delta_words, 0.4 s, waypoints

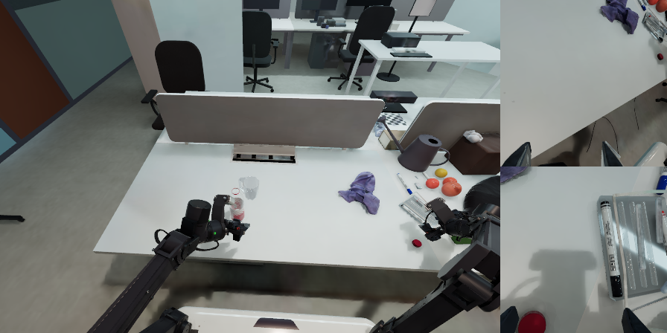R 711 737 405, 4 80 59, 89 -30 33, 69. L -27 614 332, 70 54 47, 71 -54 -45, 46. Camera 851, 0 72 70, 100 0 0

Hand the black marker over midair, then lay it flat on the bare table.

R right 66 down 39 away 33 tipnear 11 ccw 3 tipright 7 close 1 L right 62 up 11 away 17 tipnear 6 cw 9 tipright 7 close 1
